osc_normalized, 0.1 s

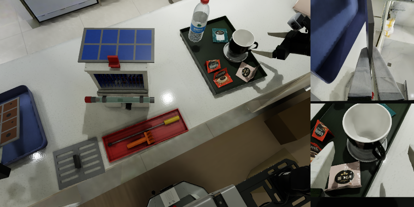R 450 -529 127, 79 36 -50, 41 -91 0, 98. L 471 446 114, 92 -22 -33, 34 3 94, 4. Camera 174 48 717, 34 -16 -93, -42 -91 0

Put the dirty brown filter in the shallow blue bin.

[0.000, 0.000, 0.000, 0.000, 0.000, 0.000, -1.00, 0.016, 0.002, -0.022, 0.000, 0.000, 0.000, 1.00]
